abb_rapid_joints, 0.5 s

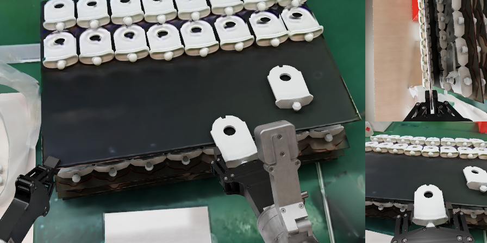R joints -19 14 -29 -126 16 38 -27, 403 -75 166, 87 17 -46, 20 -98 0, 56. L joints 24 15 -8 -104 71 -34 -4, 421 201 141, 86 -47 -17, -20 0 -98, 4. Camera 118 40 905, 42 -5 -91, -11 -99 0
T_ROB_R: MoveAbsJ [-18.8,14.1,-28.5,-126.4,15.7,38.4,-27.0], vmax, fine, tool0;
T_ROB_R: g_MoveTo 56.5;
T_ROB_L: MoveAbsJ [23.9,14.8,-8.2,-104.3,71.2,-33.8,-4.0], vmax, fine, tool0;
T_ROB_L: g_MoveTo 3.9;

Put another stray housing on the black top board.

T_ROB_R: MoveAbsJ [-1.9,0.8,-24.3,-110.8,17.1,48.2,-32.5], vmax, fine, tool0;
T_ROB_R: g_MoveTo 39.8;
T_ROB_L: g_MoveTo 0.0;
